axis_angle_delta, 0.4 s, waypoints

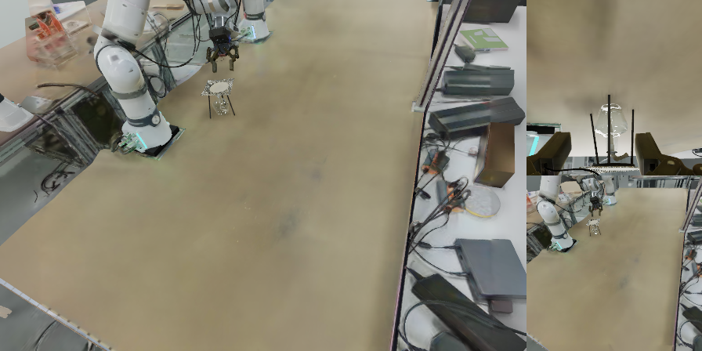R 122 417 114, 28 -73 -62, 94 33 4, 64. Camera 858 -592 752, -34 56 -75, 91 40 -11

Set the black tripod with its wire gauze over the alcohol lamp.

position: -0.1 -0.1 0.2; rotation: 0.51 -0.61 0.61 0.3; gripper: 6.3
